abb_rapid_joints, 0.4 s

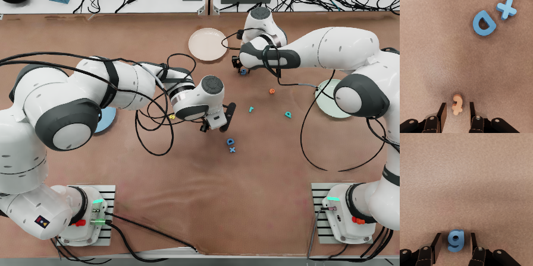R joints 26 50 6 -82 -7 132 40, 619 -161 14, 0 0 -100, -11 -99 0, 45. L joints -34 35 -22 -113 22 143 40, 338 21 24, -1 0 -100, -93 37 1, 35. Camera -36 52 1027, 32 1 -95, -1 -100 -1
T_ROB_R: MoveAbsJ [25.5,49.8,5.7,-82.3,-7.0,131.9,40.0], vmax, fine, tool0;
T_ROB_R: g_MoveTo 44.6;
T_ROB_L: MoveAbsJ [-34.2,34.8,-21.6,-112.7,22.1,143.1,40.5], vmax, fine, tool0;
T_ROB_L: g_MoveTo 35.4;

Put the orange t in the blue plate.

T_ROB_R: MoveAbsJ [25.5,49.9,5.7,-82.4,-7.0,132.3,40.0], vmax, fine, tool0;
T_ROB_R: g_MoveTo 44.0;
T_ROB_L: MoveAbsJ [-35.3,35.8,-20.4,-112.3,22.8,144.0,39.3], vmax, fine, tool0;
T_ROB_L: g_MoveTo 36.2;
